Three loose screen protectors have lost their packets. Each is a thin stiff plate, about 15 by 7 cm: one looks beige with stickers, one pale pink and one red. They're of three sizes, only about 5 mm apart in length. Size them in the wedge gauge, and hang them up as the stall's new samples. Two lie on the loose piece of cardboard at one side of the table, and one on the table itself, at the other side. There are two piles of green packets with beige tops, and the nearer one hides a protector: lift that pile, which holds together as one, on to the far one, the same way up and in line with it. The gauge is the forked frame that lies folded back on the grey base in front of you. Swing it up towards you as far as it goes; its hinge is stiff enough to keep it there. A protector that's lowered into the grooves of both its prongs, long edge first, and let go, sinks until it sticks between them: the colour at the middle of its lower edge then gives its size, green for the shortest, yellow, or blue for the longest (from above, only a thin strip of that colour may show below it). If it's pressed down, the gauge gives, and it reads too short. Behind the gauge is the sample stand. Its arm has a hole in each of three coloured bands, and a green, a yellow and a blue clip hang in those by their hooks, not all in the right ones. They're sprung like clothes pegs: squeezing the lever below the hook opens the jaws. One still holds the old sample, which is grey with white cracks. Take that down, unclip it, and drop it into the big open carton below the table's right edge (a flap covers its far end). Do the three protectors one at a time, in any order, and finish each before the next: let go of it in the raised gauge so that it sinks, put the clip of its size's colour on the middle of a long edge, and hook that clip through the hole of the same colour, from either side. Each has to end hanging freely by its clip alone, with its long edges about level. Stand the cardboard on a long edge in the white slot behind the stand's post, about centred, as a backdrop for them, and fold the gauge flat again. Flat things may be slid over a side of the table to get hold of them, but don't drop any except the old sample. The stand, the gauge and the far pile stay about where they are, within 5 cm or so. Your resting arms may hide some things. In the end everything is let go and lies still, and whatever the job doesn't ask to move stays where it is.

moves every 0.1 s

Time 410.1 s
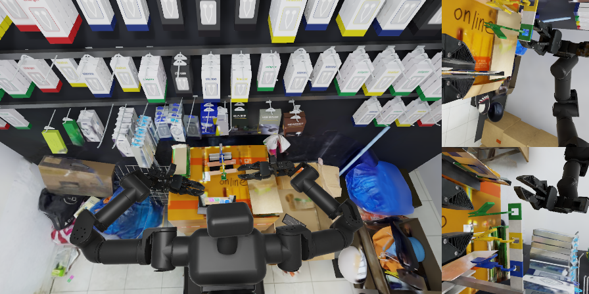C561 R525782371404526500500500600032e631752296 L482778344593533486495474404021e377739282

L487496502
L486496502
L481497499501500502479
L477497497503501504479
L474503490506501509486
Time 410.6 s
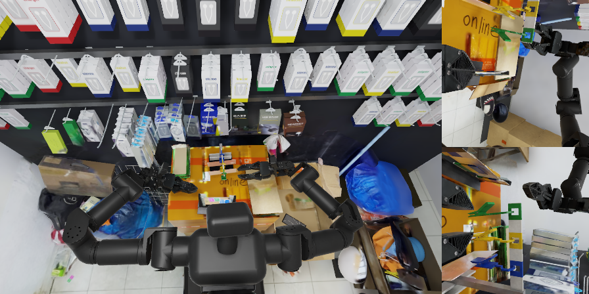C561 R525782371404526500500500600032e631752296 L474776344592536486495477403000e376727280

L474507484509501513500
L484507486505501509500
L487505488504501507500
L486506487506502508500
L486504488506501509500
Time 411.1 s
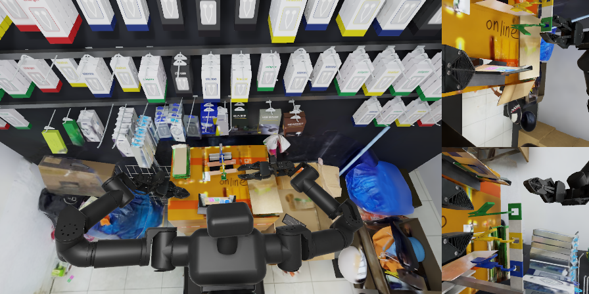C561 R525782371404526500500500600032e631752296 L464779338584554491495490401000e380703276

L493502493503500505500
L494502494503501504500
L493503494504501504500
L493502494503500504500
L494501494502500503500
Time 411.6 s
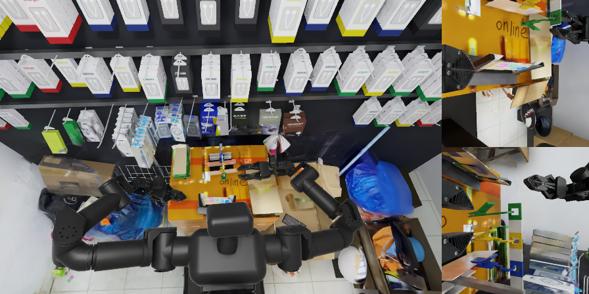C561 R525782371404526500500500600032e631752296 L460781335579561494495496400000e383696272

L495501494503501503500
L495501495503501503500
L495501495502500503500
L496501497502500502500
L498500498
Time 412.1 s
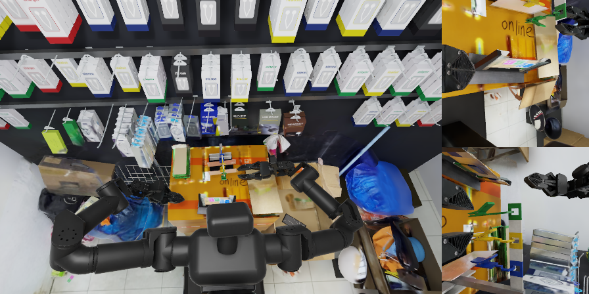C561 R525782371404526500500500600032e631752296 L457781333576564496494500400000e384693270

hold
hold
hold
R489499489500496500500
R479499478500492500500
R482499481500493501500
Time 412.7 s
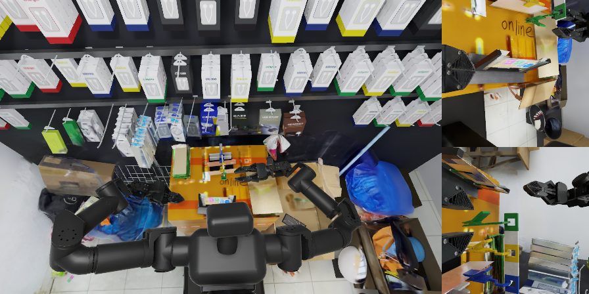C561 R520782366404526494494500600032e630754297 L457781333576564496494500400000e385693269

R482501490500497501500
R479503494
R484502495
R486501497
R485502498
